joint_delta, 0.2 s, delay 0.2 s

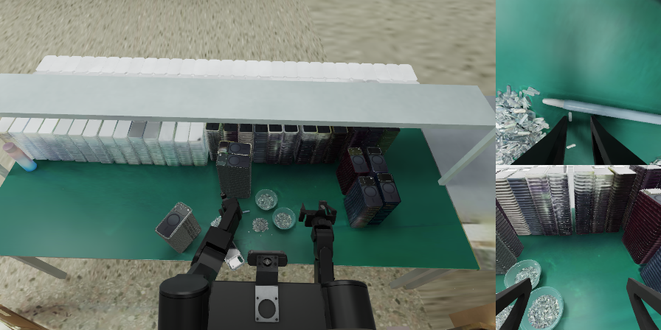R joints 2 5 -2 -113 -6 0 42, 439 -236 267, 93 -1 -37, -1 -100 -1, 99. L joints 32 2 -23 44 25 42 -65, 490 131 13, 7 2 -100, 43 -90 1, 24. Camera -108 48 1356, 57 0 -82, 2 -100 1

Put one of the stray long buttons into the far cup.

L499491499500501499501476
